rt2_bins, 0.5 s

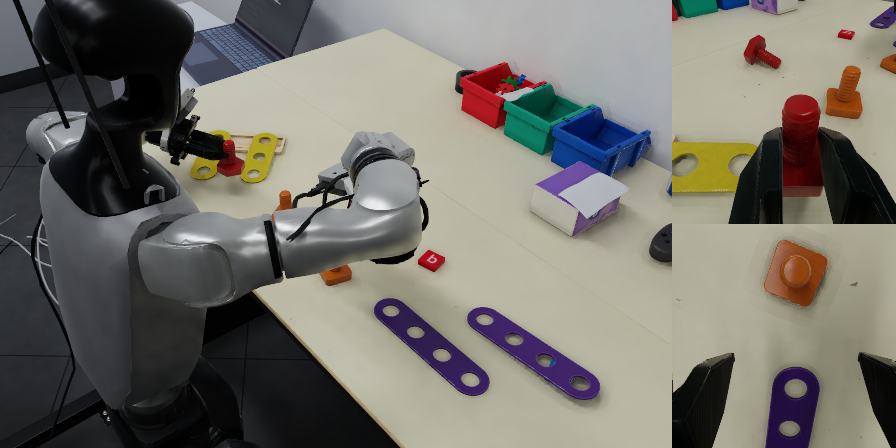R 288 -57 84, -7 22 -97, 99 11 -5, 72. L 272 290 80, 65 -73 -24, -75 -67 1, 20. Camera -188 -595 708, 49 61 -63, 78 -63 0

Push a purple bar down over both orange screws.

0 129 84 125 124 127 129 37 128 128 128 128 128 128 255
